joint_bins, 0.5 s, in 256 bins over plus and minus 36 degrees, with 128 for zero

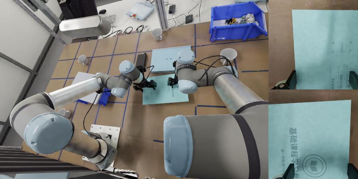R joints 97 -85 126 -132 -82 1, 412 -151 76, -2 15 -99, 11 -98 -15, 88. L joints -110 -100 -123 -43 83 -27, 390 51 73, 2 -14 -99, 11 -98 14, 88. Camera 4 -215 927, 39 37 -84, 15 -93 -34

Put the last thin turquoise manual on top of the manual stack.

126 138 116 130 128 129 255 132 118 141 124 126 135 254
